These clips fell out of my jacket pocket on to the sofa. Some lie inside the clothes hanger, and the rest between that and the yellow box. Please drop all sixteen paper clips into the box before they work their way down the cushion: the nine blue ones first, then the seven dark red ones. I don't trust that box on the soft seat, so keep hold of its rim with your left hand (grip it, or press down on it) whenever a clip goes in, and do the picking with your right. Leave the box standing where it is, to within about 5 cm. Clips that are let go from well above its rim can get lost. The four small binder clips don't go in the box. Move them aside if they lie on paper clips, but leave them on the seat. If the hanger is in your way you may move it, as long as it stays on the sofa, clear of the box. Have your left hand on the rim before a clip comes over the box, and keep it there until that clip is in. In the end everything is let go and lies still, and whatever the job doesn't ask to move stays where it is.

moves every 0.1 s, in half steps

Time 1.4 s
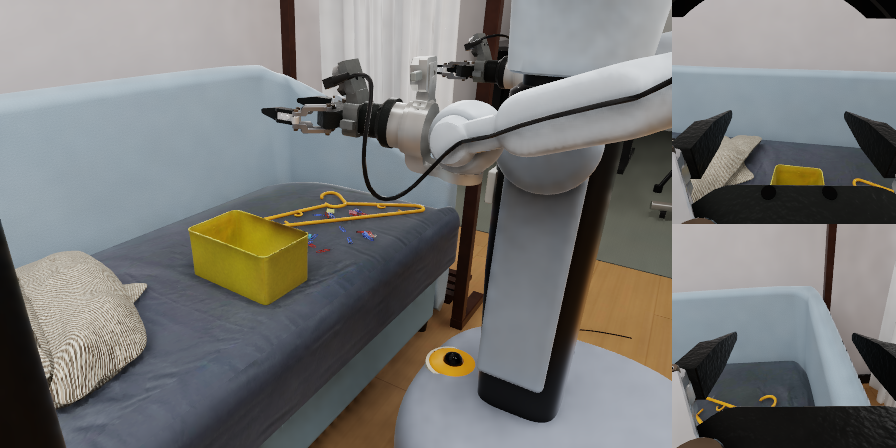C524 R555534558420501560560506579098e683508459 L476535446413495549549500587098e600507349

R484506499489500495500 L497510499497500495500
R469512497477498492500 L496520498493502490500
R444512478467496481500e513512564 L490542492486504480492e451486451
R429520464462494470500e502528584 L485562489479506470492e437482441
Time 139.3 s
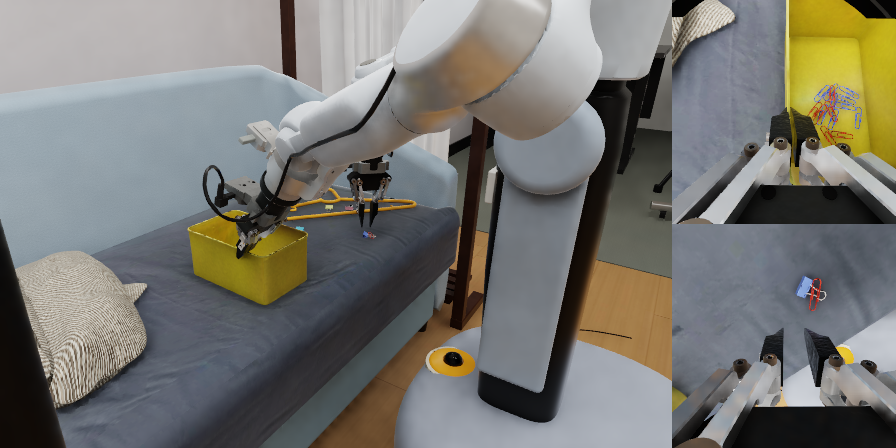C524 R519613502497600500598503522019e593508546 L457602447454581537562500579002e529510343

R535520529500514493500e528510502
R514508513501506497500
R505502504
hold
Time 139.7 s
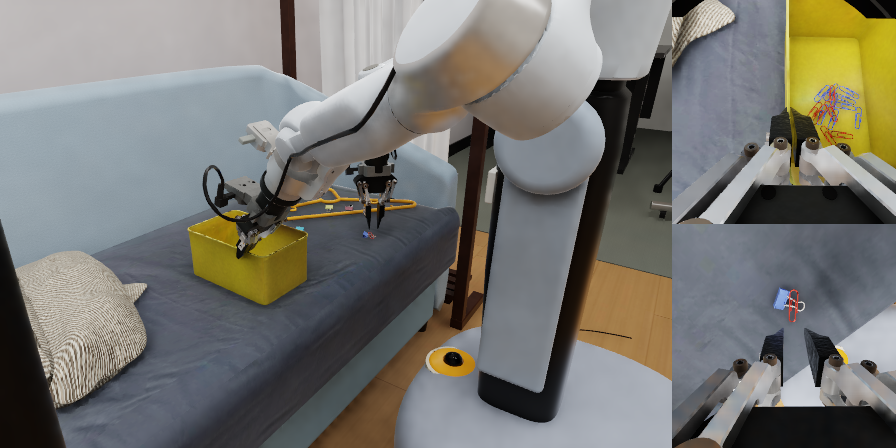C524 R523616506500600500599500516019e596509546 L457602447454581537562500579002e529510343

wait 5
R499516506
R500534510
R500534507
R501526502
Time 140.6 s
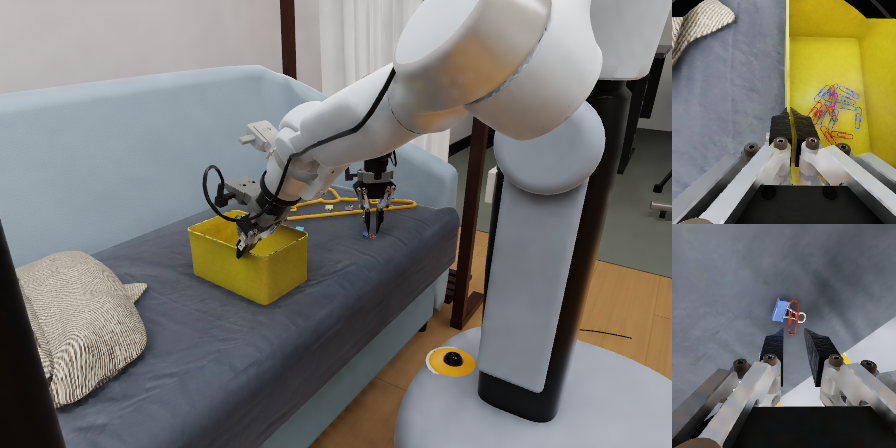C524 R523620507500600500599500515019e596511545 L457602447454581537562500579002e529510343

R501518497
R502516499
R502512499
R501508497
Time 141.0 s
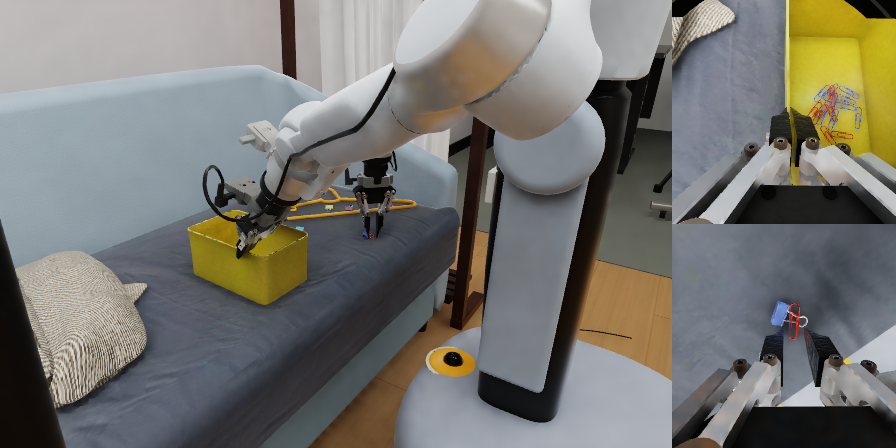C524 R523622507500600500599500515019e596511544 L457602447454581537562500579002e529510343

R501506497499500498481
R501506497499500498481
R502504499498500501490
R502502499498498501495
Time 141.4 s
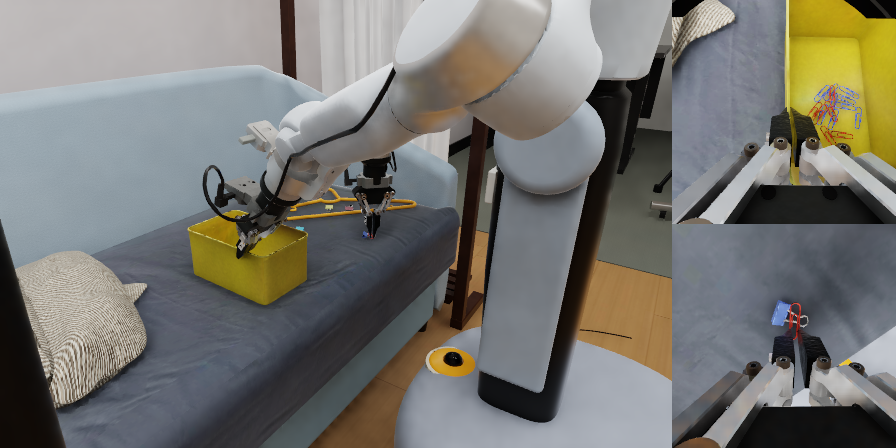C524 R523623507500600500599500516006e596512544 L457602447454581537562500579002e529510343

R502494499500498500495
R502488499500500500495
R500470500
R498454501
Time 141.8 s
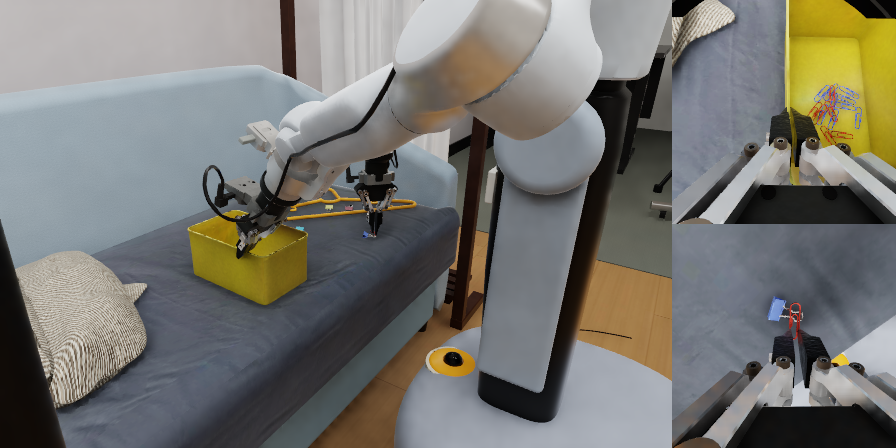C524 R524620507501600500599499516006e597511545 L457602447454581537562500579002e529510343

R494458502
R491468501
R496484501
R496492501
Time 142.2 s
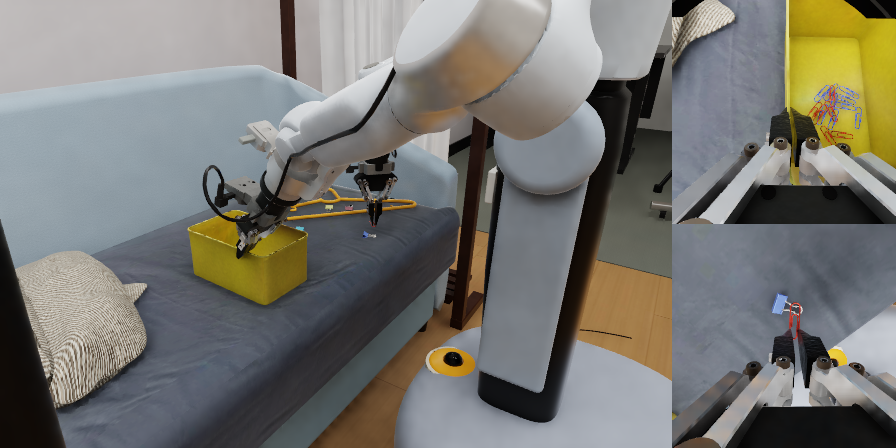C524 R523615507500600500599500516006e597509547 L457602447454581537562500579002e529510343

R497496502
R497496502
R496496501
R497496499
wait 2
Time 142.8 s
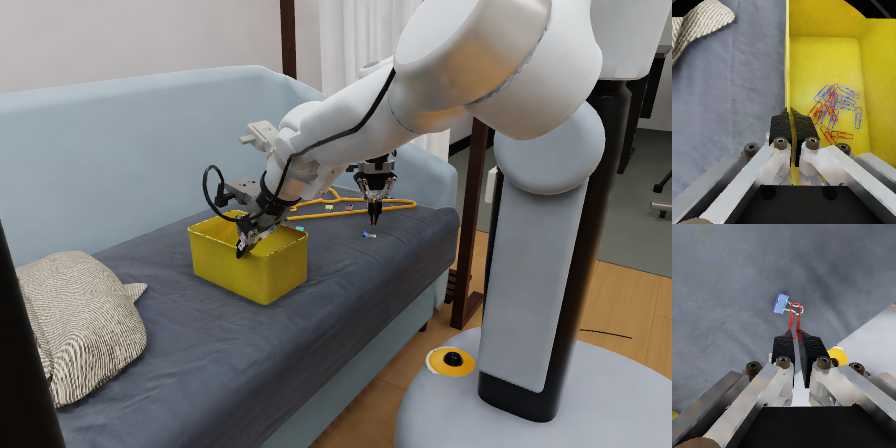C524 R523615507500600500599500516006e597509547 L457602447454581537562500579002e529510343

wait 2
R488494494501498502494
R478488486501496504494
R450472464499488513494
R427460448498484518494
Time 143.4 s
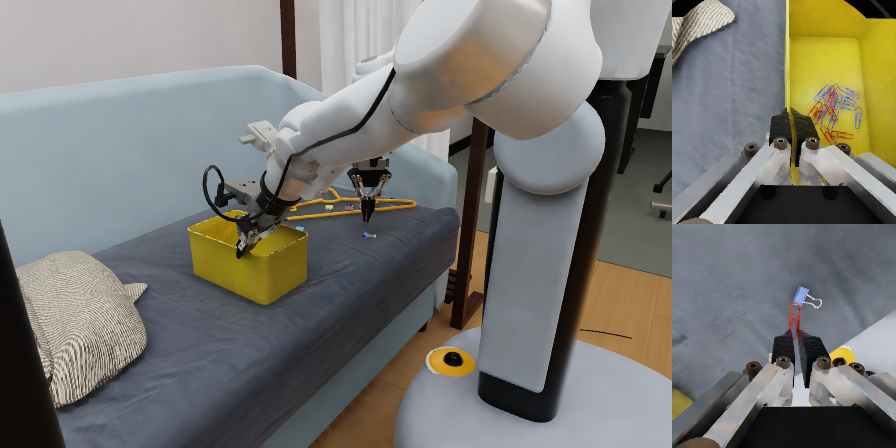C524 R517611503494600500598506520006e594508546 L457602447454581537562500579002e529510343

R409450432498480521494
R401444428499478523494
R398442423498476526494
R400442423498476526494
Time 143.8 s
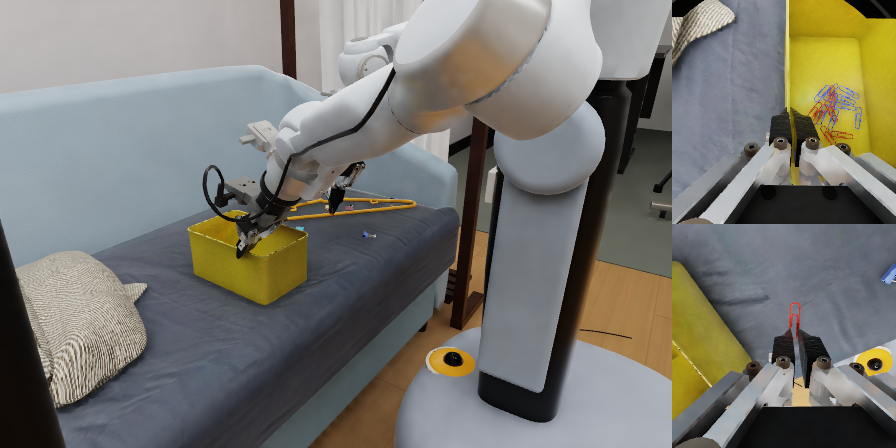C524 R497600489478598496592522534006e585507542 L457602447454581537562500579002e529510343

R400448423498476526494
R398450423499474527494e460510460
R400468423500478524494e458516446
R401482418496482519494
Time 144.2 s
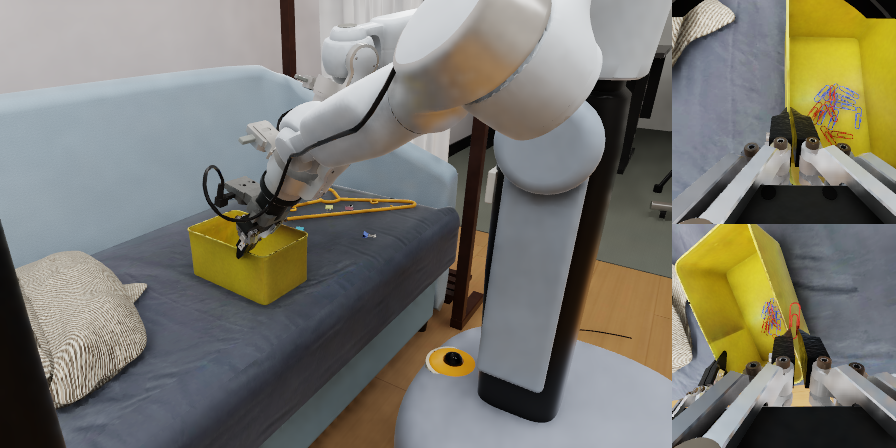C524 R476591474462592491579538548006e576508535 L457602447454581537562500579002e529510343

R424520436498482518494
R440546456501482519494
R477560482501488509494
R493552490501492504494
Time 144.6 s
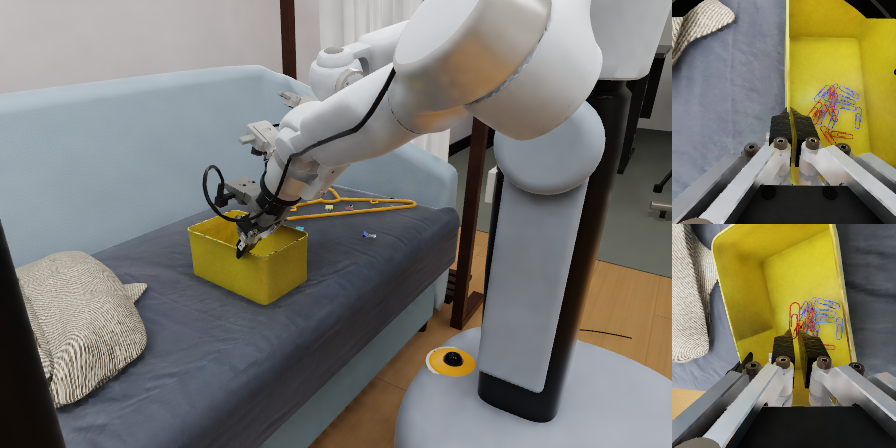C524 R465597467453587485569547555006e572510528 L457602447454581537562500579002e529510343

R499528498499496503514e509516489
R505514497500498500512e507512493
R502504496500500500509
hold
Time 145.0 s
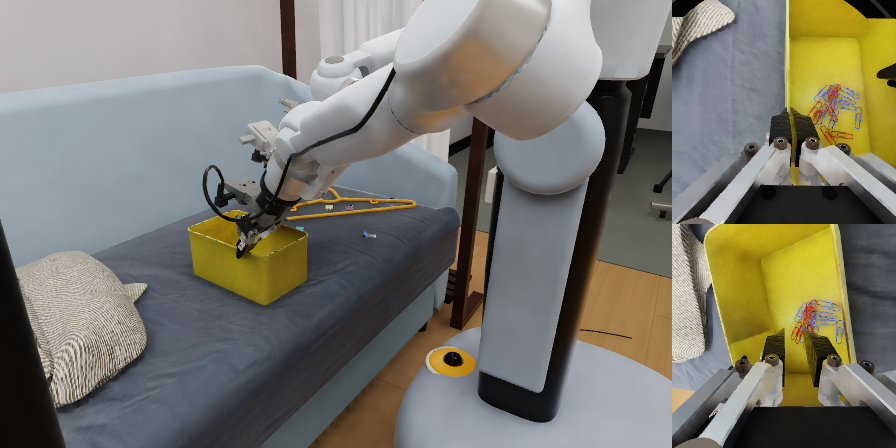C524 R465600466452587485568547556017e573512527 L457602447454581537562500579002e529510343

R502502499
R503504498
hold
hold
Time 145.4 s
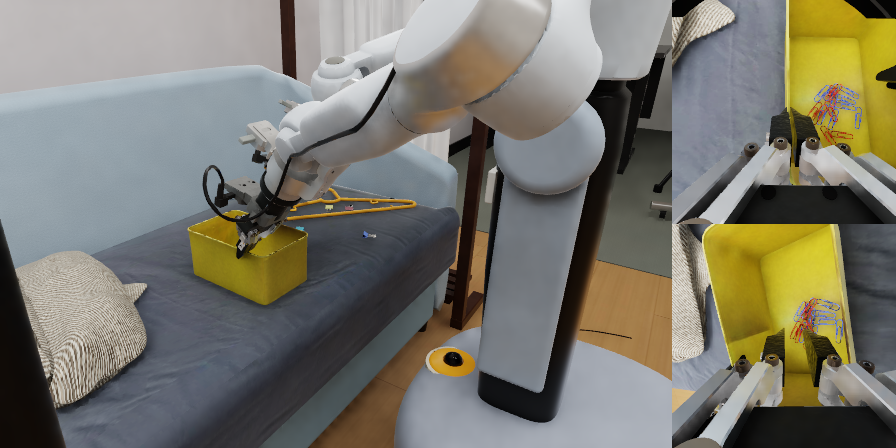C524 R465600466452587485568547556017e573512527 L457602447454581537562500579002e529510343

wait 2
R503488501502498499500 L500500500500500500539
R506476501503498498500 L500500500500500500539
R513444508509494499500 L500498500500500500530
R522422514515492497500 L500498500500500500511e479486498
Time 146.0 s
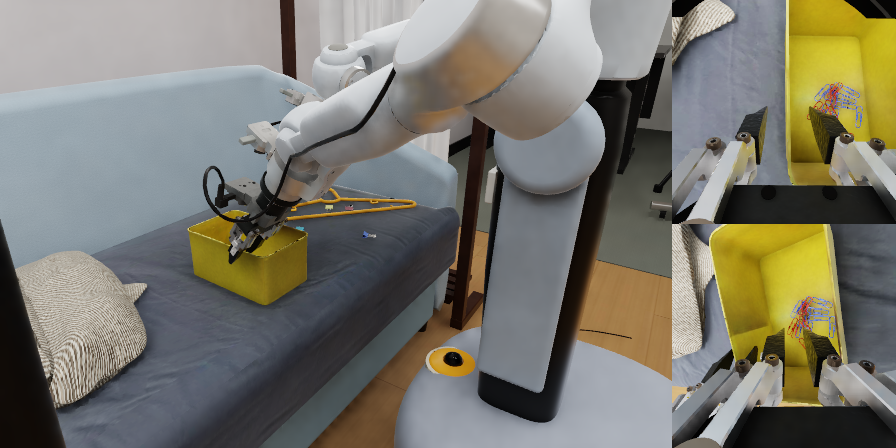C524 R468594468455589489568542560017e573510530 L457602446454581536562500579039e529509343

R543422538519488496500 Le475482495
R564432558522486497500 L493494500
R580458581522486497540e552480568 L502484496
R586470582522486497540e564486565 L511474492
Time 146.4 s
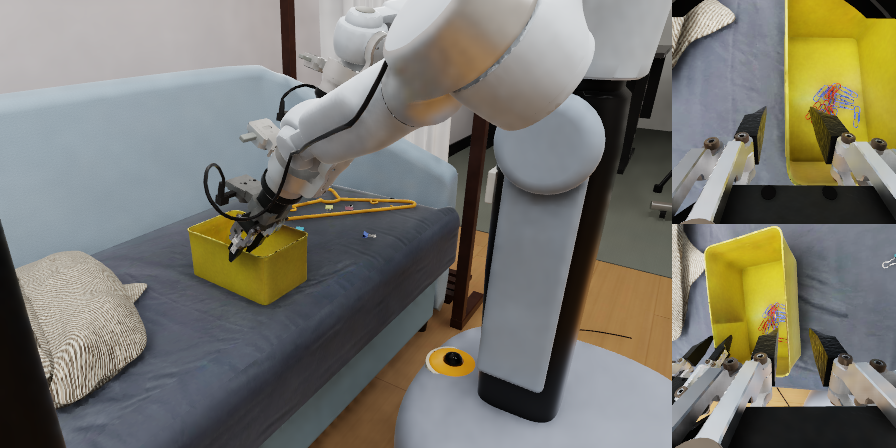C524 R479583478458591498564532570028e577504540 L457601446454581537562500579040e527508342

R591478583518488495540 L526450477
R589478579518486495540 L539430468e481426448
R579478579519488496538 L545418466e474410445
R570480569517490496525 L545418466
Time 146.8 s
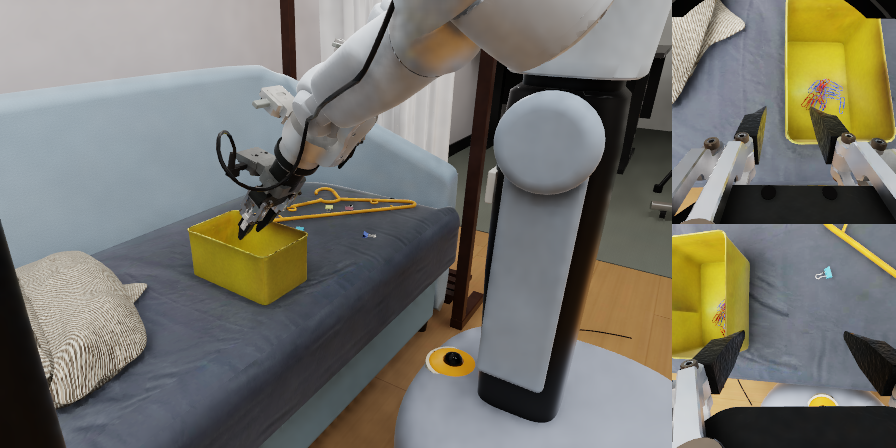C524 R498578496461592507558518580091e590498552 L464586440454581536561500579040e525495333

R549486546512494496510 L536442475
R532490532509496499500 L525462480
R514496513 L515486487
R506500505 L507498493
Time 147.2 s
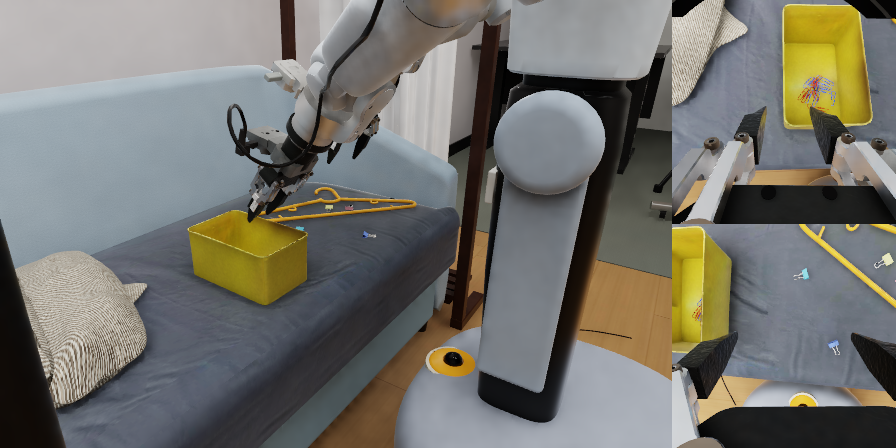C524 R503577501462592511556514582097e594496556 L468579438454581537562500578040e524486329

L504502495
L502502496
L502504496
L503502498
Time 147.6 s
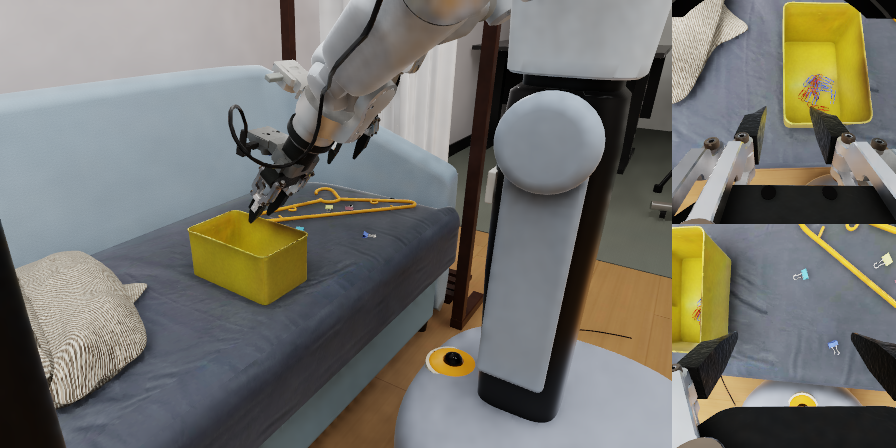C524 R504577501462592511556513582097e594496556 L468579437454581537562500578040e523486329

hold
hold
hold
hold
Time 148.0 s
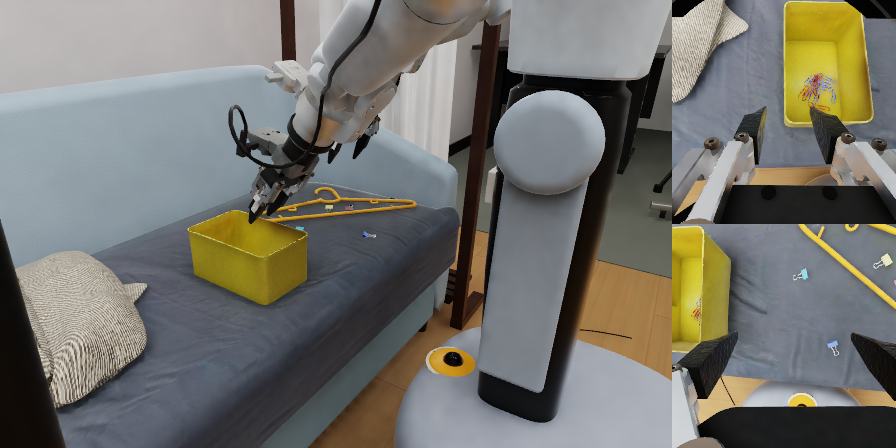C524 R504577501462592511556513582097e594496556 L468579437454581536562500579040e523485328

hold
hold
hold
hold
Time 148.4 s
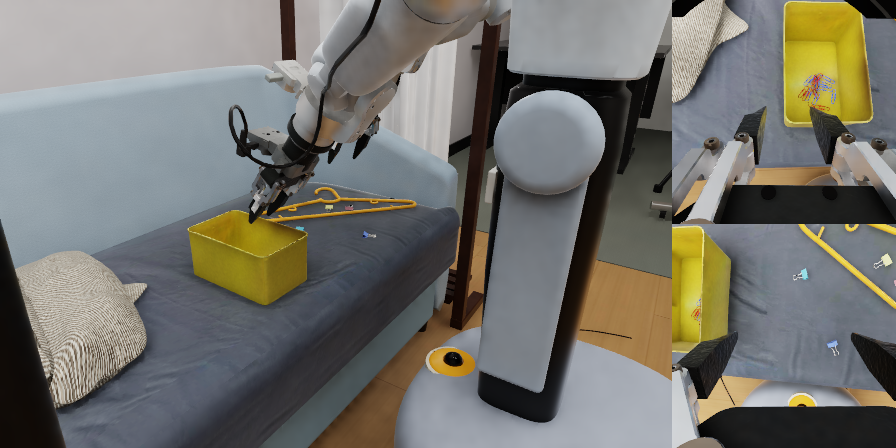C524 R504577501462592511556513582097e594496556 L468579437454581536562500579040e523485328

hold
hold
hold
hold
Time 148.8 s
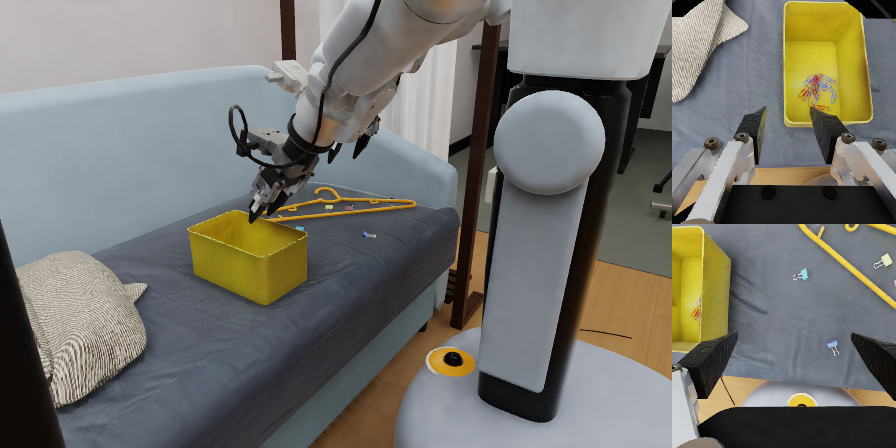C524 R504577501462592511556513582097e594496556 L468579437454581536562500579040e523485328

done
